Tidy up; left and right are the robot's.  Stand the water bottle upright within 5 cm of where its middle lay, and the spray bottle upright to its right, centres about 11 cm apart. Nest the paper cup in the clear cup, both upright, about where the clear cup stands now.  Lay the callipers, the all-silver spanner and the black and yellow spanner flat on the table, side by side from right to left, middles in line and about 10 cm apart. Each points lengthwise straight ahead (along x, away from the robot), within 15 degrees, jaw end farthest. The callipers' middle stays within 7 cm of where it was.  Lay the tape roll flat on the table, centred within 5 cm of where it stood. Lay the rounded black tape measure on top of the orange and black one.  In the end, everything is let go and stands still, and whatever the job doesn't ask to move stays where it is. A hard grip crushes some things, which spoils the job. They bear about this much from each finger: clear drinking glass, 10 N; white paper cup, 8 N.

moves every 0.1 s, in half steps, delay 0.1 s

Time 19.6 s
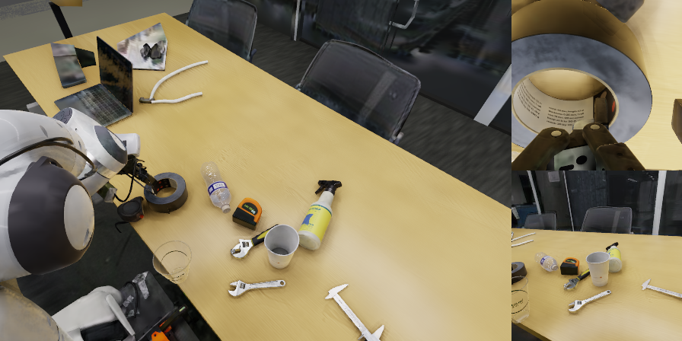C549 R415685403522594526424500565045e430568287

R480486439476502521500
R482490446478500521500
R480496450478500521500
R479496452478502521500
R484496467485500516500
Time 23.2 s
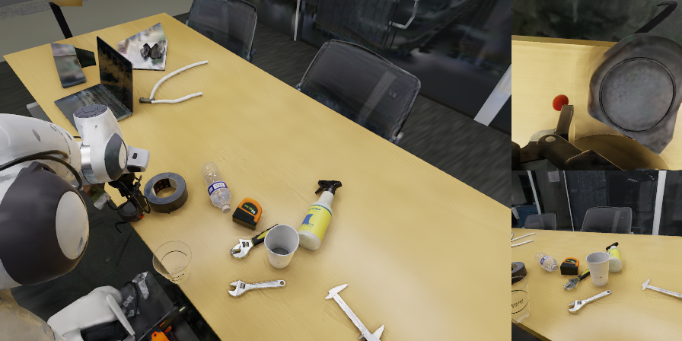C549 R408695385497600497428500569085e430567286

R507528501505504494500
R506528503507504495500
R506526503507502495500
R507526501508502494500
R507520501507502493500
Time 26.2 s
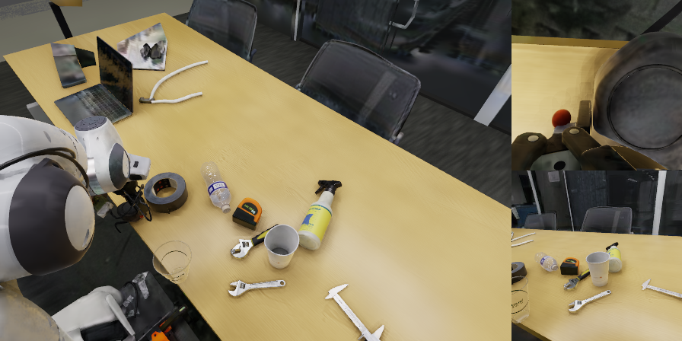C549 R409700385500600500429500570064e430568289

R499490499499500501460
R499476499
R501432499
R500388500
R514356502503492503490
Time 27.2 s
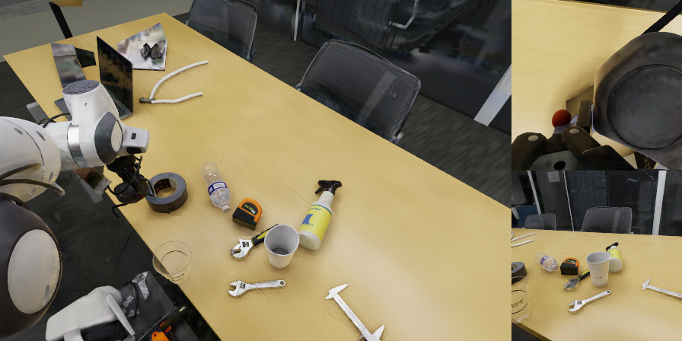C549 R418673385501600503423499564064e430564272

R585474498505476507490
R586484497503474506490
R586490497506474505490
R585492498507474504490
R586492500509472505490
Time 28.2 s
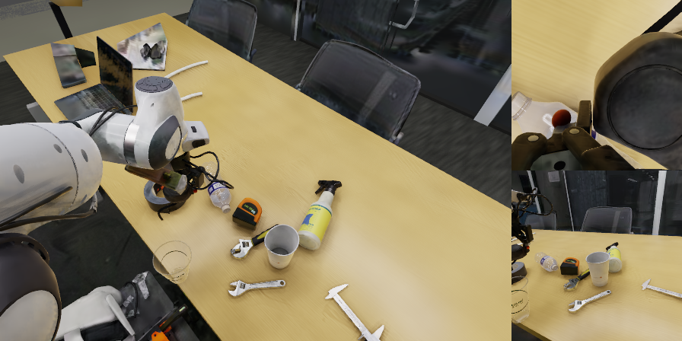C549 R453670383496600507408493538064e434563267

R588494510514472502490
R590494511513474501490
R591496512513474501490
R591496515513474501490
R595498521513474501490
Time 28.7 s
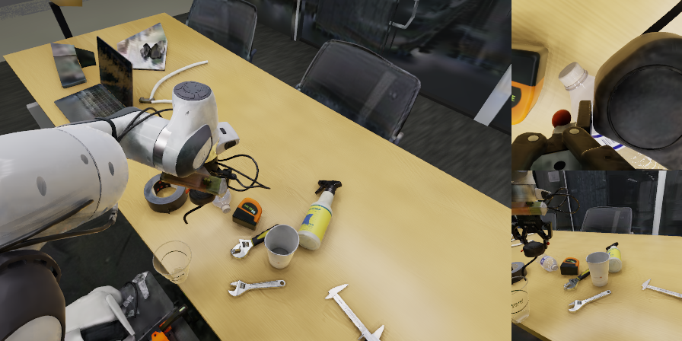C549 R470669381493599511403491523064e436563267

R598498523513474501490
R599498527511476499490
R602500527511476499490
R598514529511478499490
R595528529511478499490
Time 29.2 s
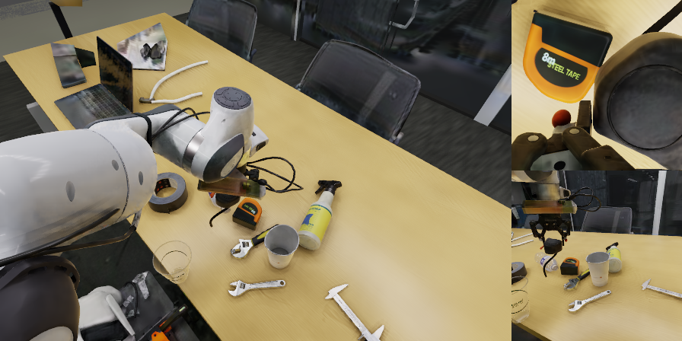C549 R487670380491598515401490508064e440564270

R575548530510482498490
R557556530508486497490
R538558529506488497490
R526538528506492497490
R520532526506494497490
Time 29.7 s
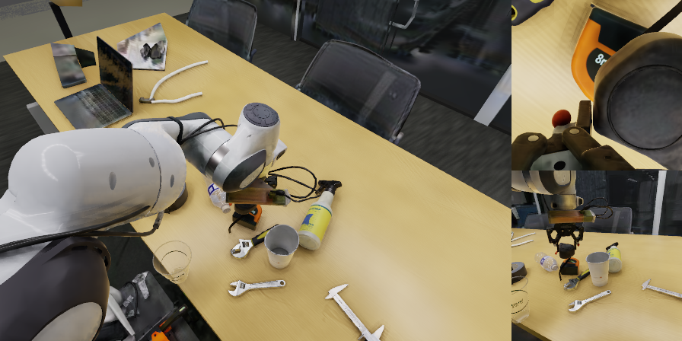C549 R495679380490598517401490500064e443565276

R518524525507496498490
R515522522507498498490
R514522521506498500490
R514524518
R514524518
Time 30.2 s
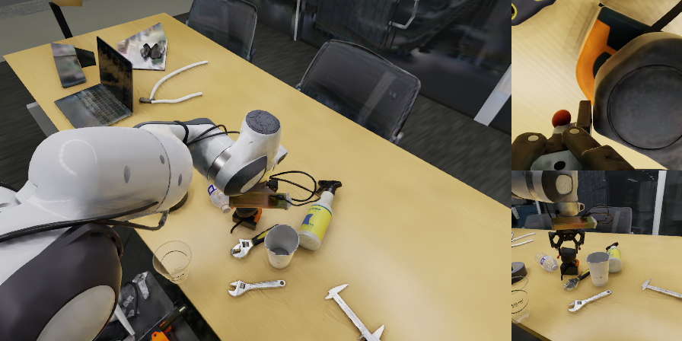C549 R496683381489598517401489500064e445566280

R515524516506498497490
R514522515506498497490
R514516515506498497490
R511510515
R511504515
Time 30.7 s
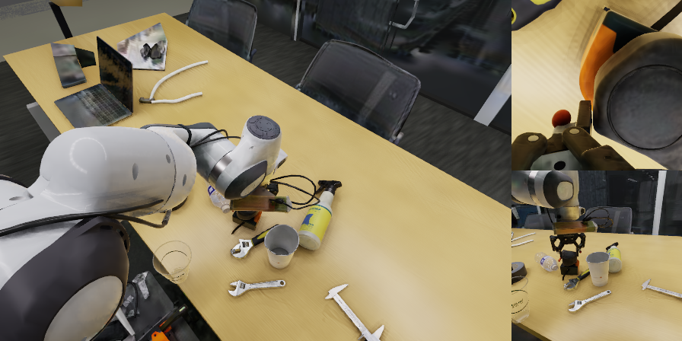C549 R496686381490598517401490499064e445567281

R511502515
R511502515
R511502515
R508504512
R505504510
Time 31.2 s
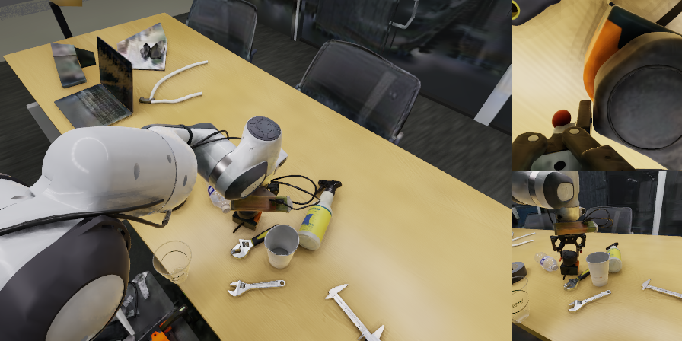C549 R497686382490598519400491499064e445567282

R502502507
R502500504
R502498504
hold
hold
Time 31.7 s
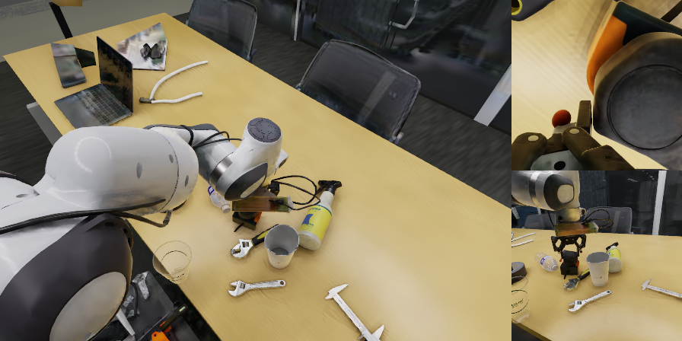C549 R497687383491598519400491498064e446567282

hold
hold
hold
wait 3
R499498499499500501520
R499498499499500501520
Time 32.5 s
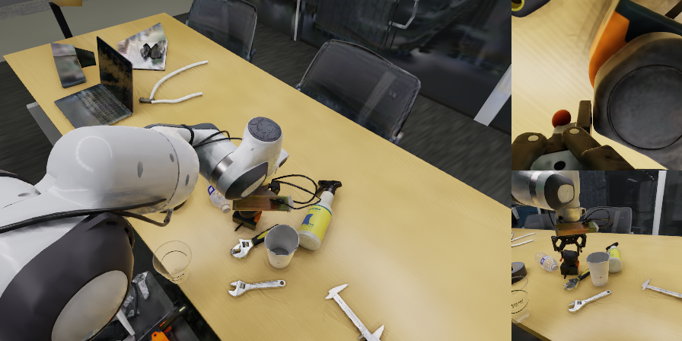C549 R498687384491598519400491498064e446567283

R497498497499500501520
R497500494499500501514
R495460488501498501505
R498416482501494501500
R475396491508484500500
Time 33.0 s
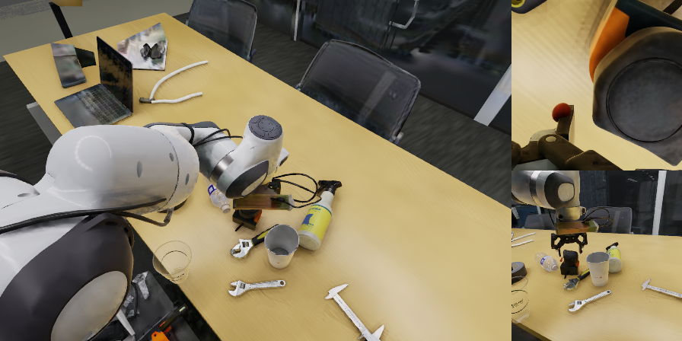C549 R498684384490598520401490498084e445567281

R455392502515474498500
R431424511518468495500
R413458519521466495500
R409494517518468495500
R420516517517472493500
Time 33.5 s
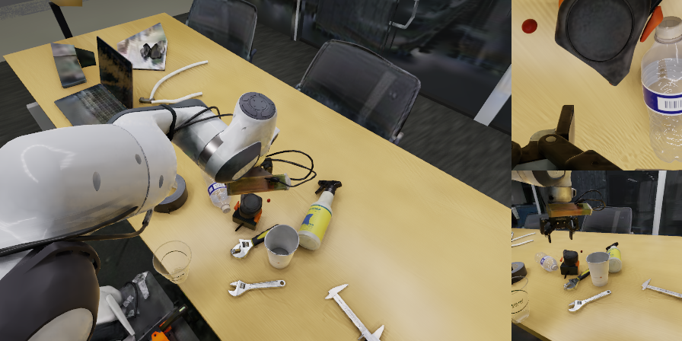C549 R487669388486595528403492479084e441564273

R438524512517476493500
R462520503511486494500
R473520500511490494500
R480518501511492494500
R479518503510492495500
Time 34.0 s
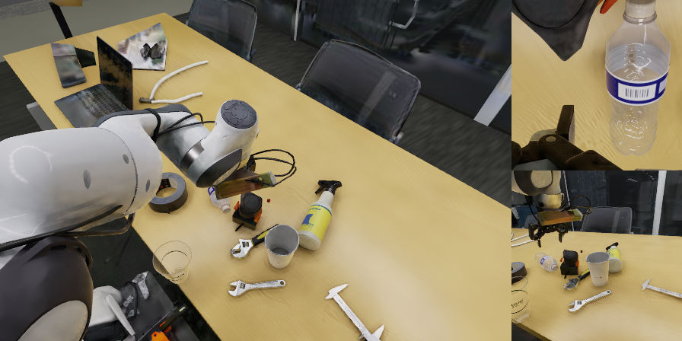C549 R479672391484593532405495468084e440564273

R480518501508492494500
R482518500508494494500
R483518501508494494500
R485520502507494495500
R485520502505496494500
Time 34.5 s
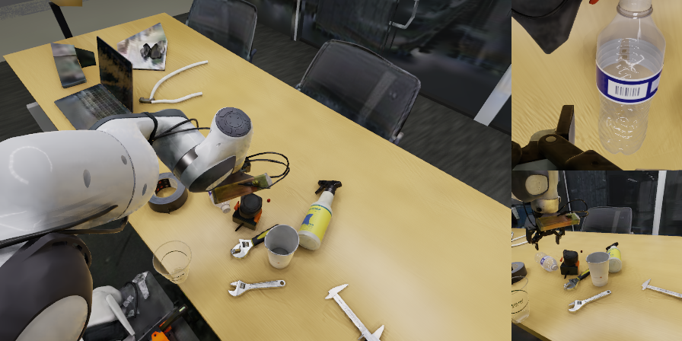C549 R475674392483592535407497463084e439564273

R490516502505498494500
R494514500504498496500
R499510499
R500508497
R501508499
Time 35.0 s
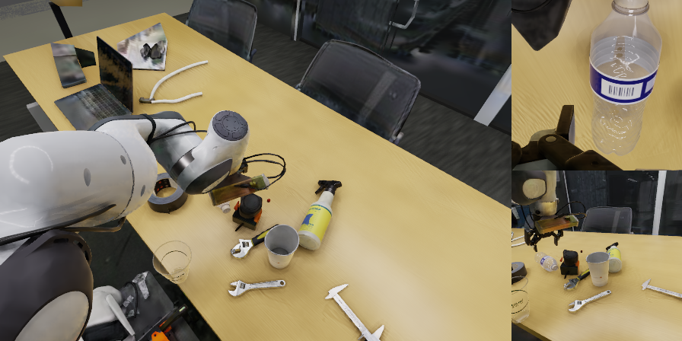C549 R474675393483592535408498462084e439564273

R501508499
R500508497
R500506497
hold
hold
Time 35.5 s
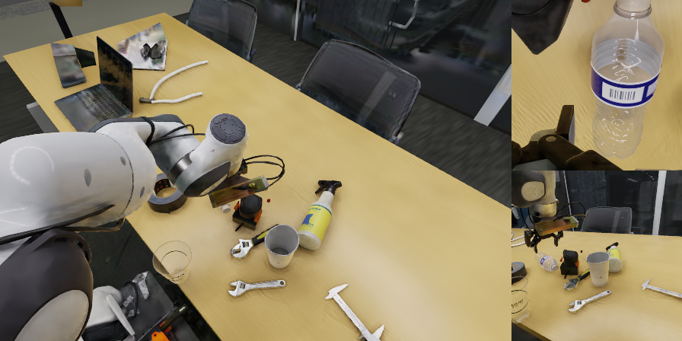C549 R474677392485592536408500462084e439564273

hold
hold
hold
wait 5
R495518509
R490540518
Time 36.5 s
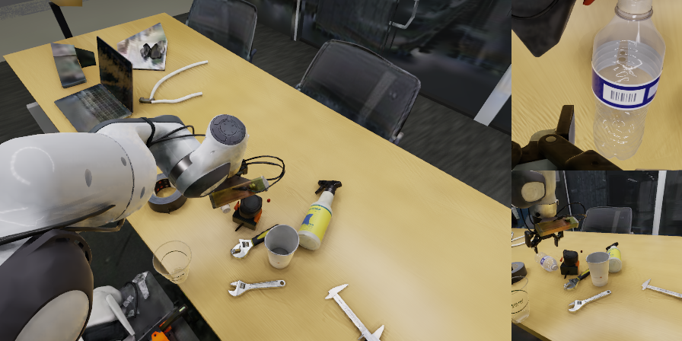C549 R474677393485592536407500462084e439564275

R489562525
R489580530
R490584532
R493578532
R496564531
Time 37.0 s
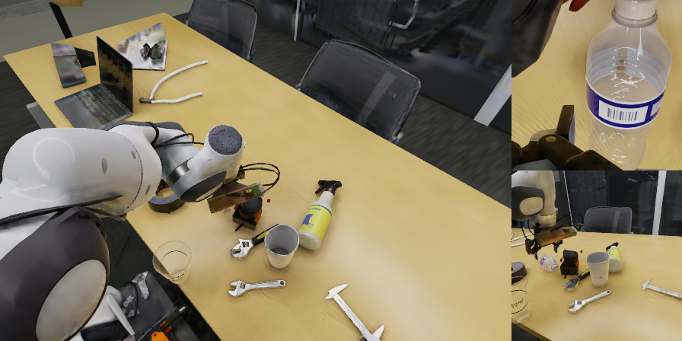C549 R472687395485592537407500462084e440566281

R499540528
R500532527
R498526526
R497526524
R497528524
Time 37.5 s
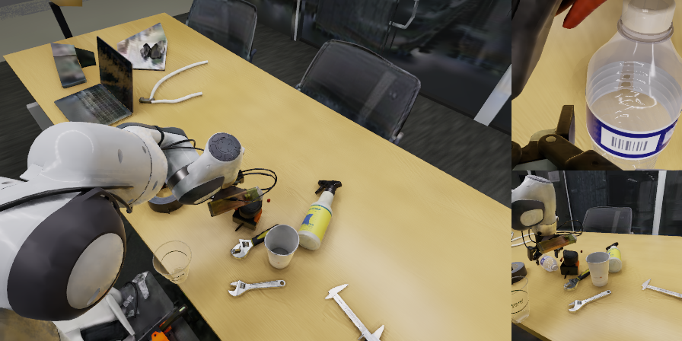C549 R471693398485592536407500462084e441568287

R497528521
R497528521
R497528521
R498522520
R500516518
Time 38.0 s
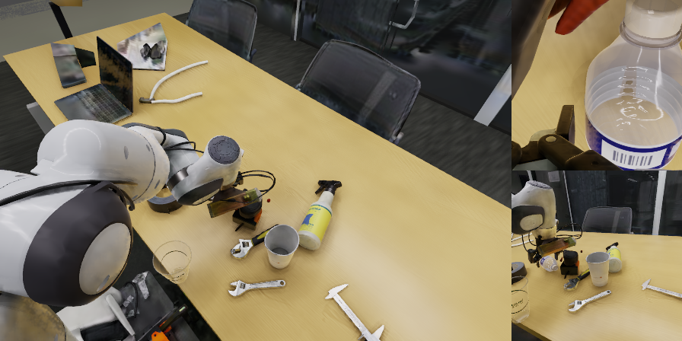C549 R470697399485592536407500462084e442569290

R501512517
R501510514
R501508511
R502506507
R503504503
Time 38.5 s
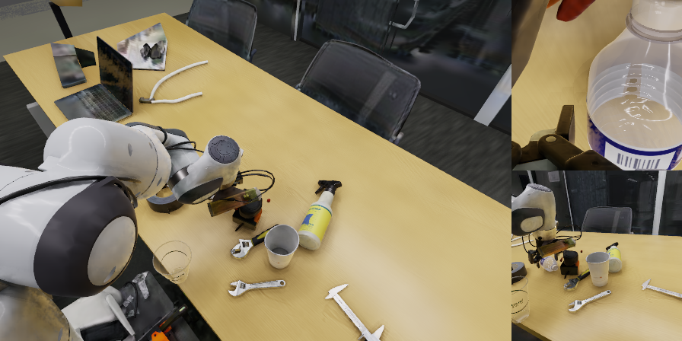C549 R470698401485592536408500462084e442570292

hold
hold
hold
hold
R497498497
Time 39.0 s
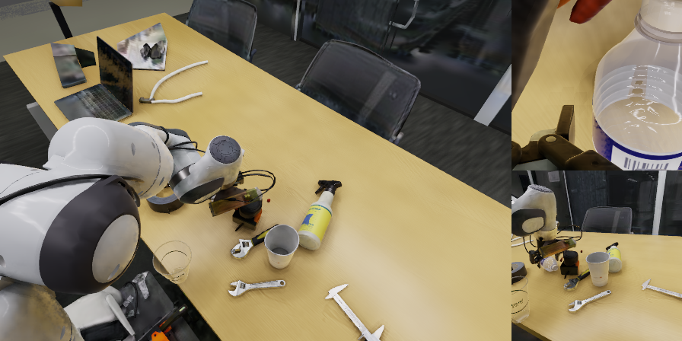C549 R471698401485592536407500462084e443570293

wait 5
R499498499500500500460
R499498499500500500460
R499498499500500500460
R499500499500500500460
R499500499500500500460
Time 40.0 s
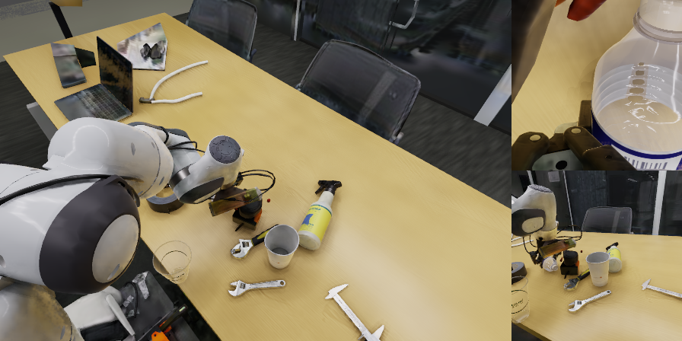C549 R471698401485592536407500462061e443570292

R497502497500500500460
R497488497500500500460
R498476496500500500460
R498450496493498493490
R500430494485496489490
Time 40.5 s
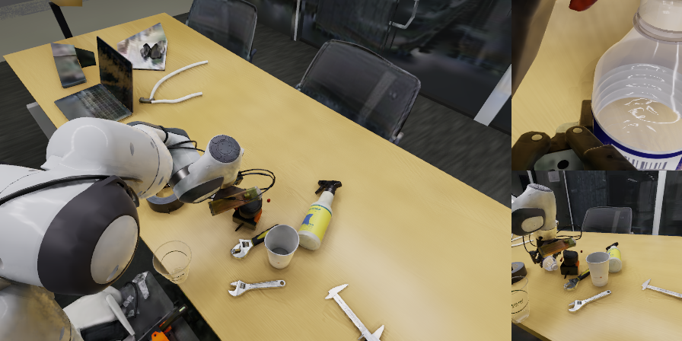C549 R471696402486592537408501461061e442570291

R497432492472494483490
R497440492463492478490
R498456493459492474490
R503468497457494470490
R507476498456494465490
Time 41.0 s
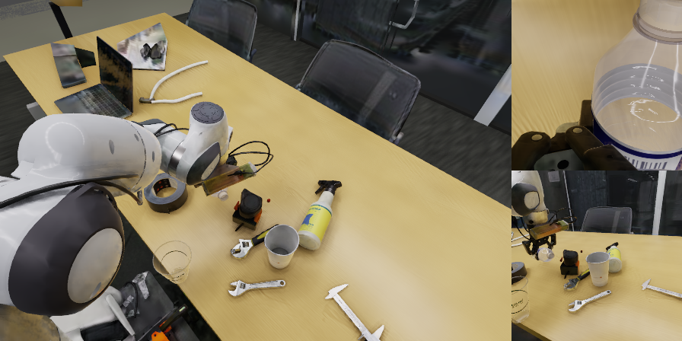C549 R468685400496598518412505453061e440568288

R511478502454494464490
R513482506454494464490
R516486512456494463490
R516488515456494463490
R518488516455494460490
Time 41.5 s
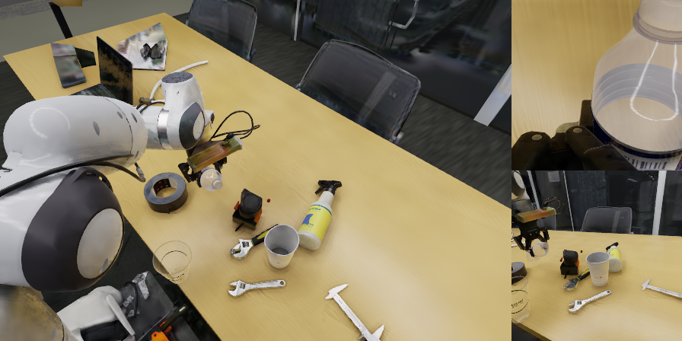C549 R466680398514599492418507443061e438570293

R516486518457494458490
R515484519457494458490
R514482521458494457490
R514480521458494457490
R514478523458492457490
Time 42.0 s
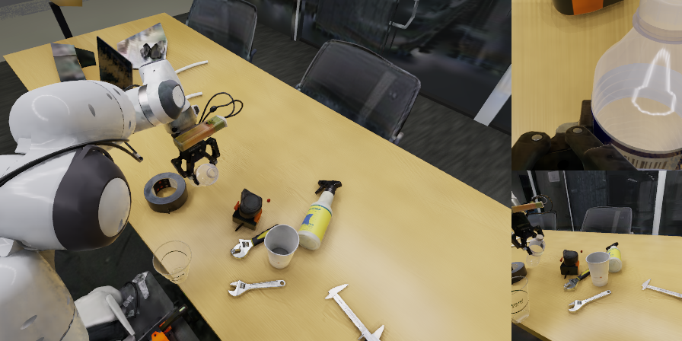C549 R465677398534589468425505434061e434577305

R512478522459492455490
R511476523459492455490
R511476523459490455490
R510472525458488457490
R510470525458488457490
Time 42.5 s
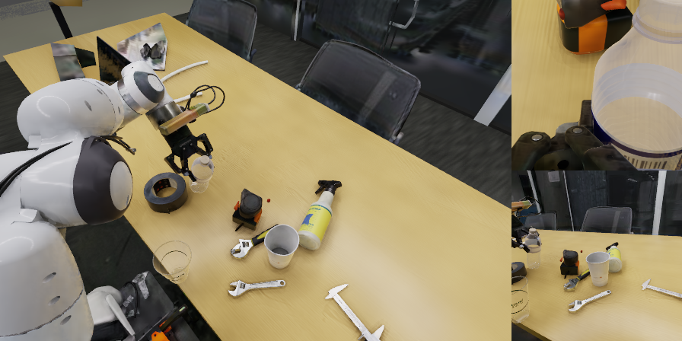C549 R463673398554568451431503427061e427588318

R506468527460488458490
R500466527460488458490
R503484527473492467490
R504500525485496475490
R511508521495498482490
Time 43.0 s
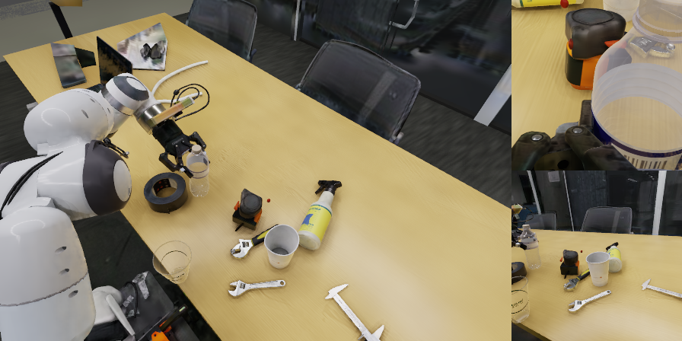C549 R461671399567547443437496422061e421599327

R515506516498500485490
R516502512499500486490
R513502512501500487490
R512506511501500487490
R511506512501500487490
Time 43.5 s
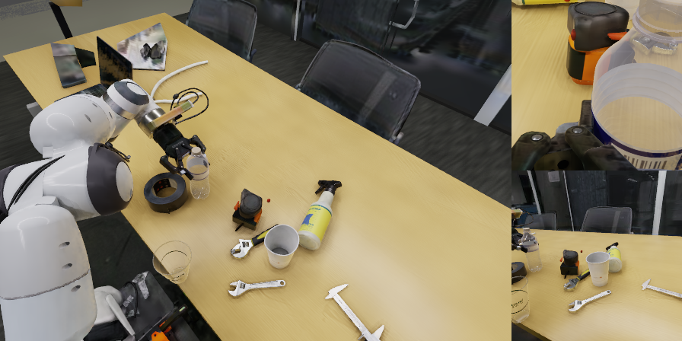C549 R461674400568546443437496422061e420603329

R511504512501500487490
R512502514502500489490
R511498512502500489490
R511496512502500489490
R512496511502500489490
R512496511502500489490
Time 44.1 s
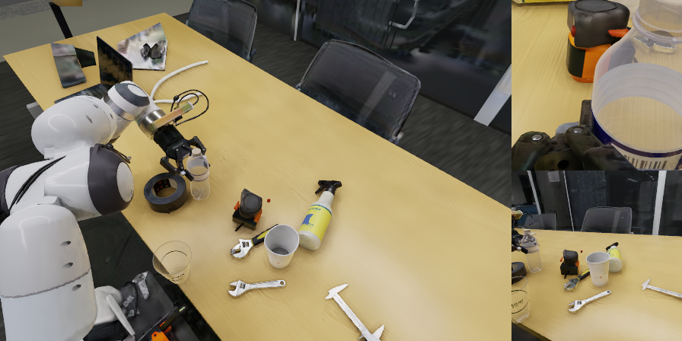C549 R461674400568545443437496422061e420604330

R510496509502500489490
R507498507501500490490
R503498503501502493490
hold
hold
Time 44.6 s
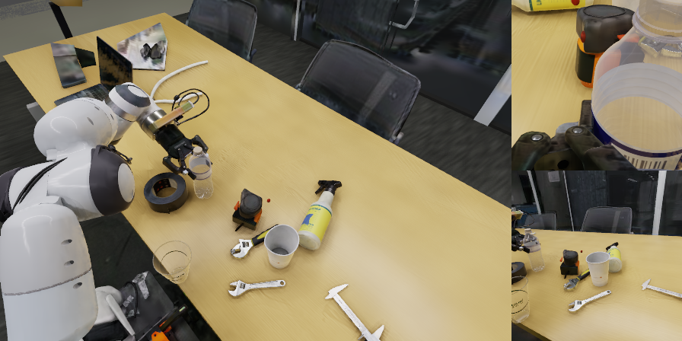C549 R463675401570542443437499422061e420605331

hold
hold
hold
hold
hold
R499500499500500500523
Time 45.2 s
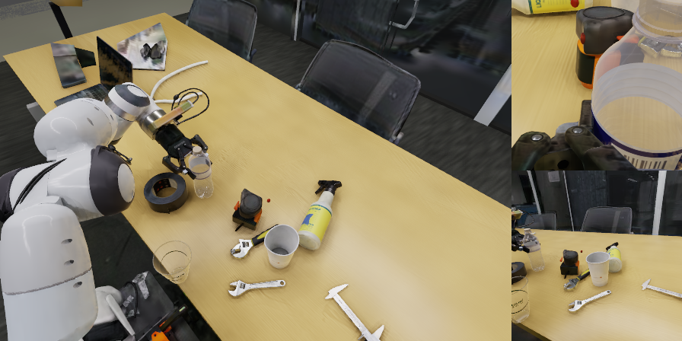C549 R463674401570542443437500422061e420606331

R499500499500500500523
R499500499500500500523
R499500499500500500517
R478488515500500500508
R458476532
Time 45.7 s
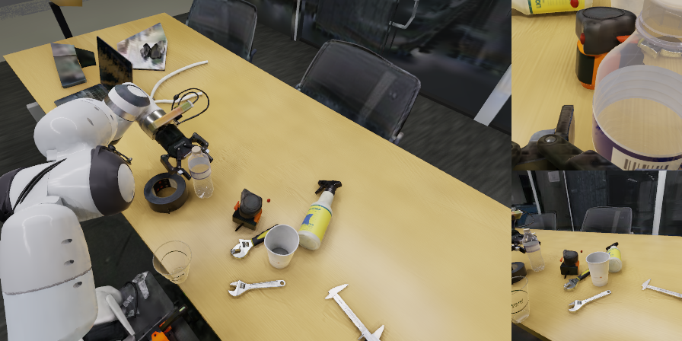C549 R462674401570542442437500423084e419607331

R451450539503502506500
R454432542508504512500
R488428519510508519500
R521430495513512525500
R547444472514514532500
